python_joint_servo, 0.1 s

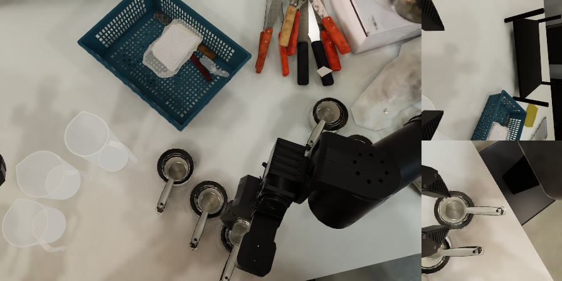R joints -73 -43 74 -148 -6 50 93, 210 -27 142, -22 14 -96, 55 83 -1, 43. L joints 3 51 40 -121 31 73 -47, 478 446 192, 73 -31 -60, -37 -93 3, 108. Camera 206 44 866, 26 -7 -96, -24 -97 0
right.servo_j([-1.279, -0.744, 1.285, -2.582, -0.104, 0.874, 1.616])
right.gripper.move(0.043)
left.servo_j([0.057, 0.894, 0.696, -2.104, 0.542, 1.271, -0.813])
left.gripper.move(0.108)

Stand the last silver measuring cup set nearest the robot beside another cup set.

right.servo_j([-1.292, -0.842, 1.234, -2.451, -0.135, 0.672, 1.654])
right.gripper.move(0.044)
